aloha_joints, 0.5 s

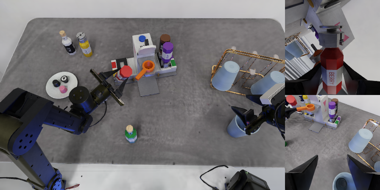R joints -29 50 53 -61 -46 -51, 233 -291 222, 64 45 -62, 58 -81 0, 58. L joints -22 106 28 80 21 -151, 383 87 146, 75 -67 0, 59 65 48, 40. Camera -1 -3 726, 46 2 -89, 2 -100 -1
[-0.380, 1.844, 0.488, 1.389, 0.360, -2.634, 0.43, -0.506, 0.878, 0.928, -1.056, -0.795, -0.886, 0.62]

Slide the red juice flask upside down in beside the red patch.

[-0.338, 2.009, 0.589, 1.450, 0.403, -3.128, 0.00, -0.506, 0.877, 0.928, -1.058, -0.802, -0.886, 0.62]
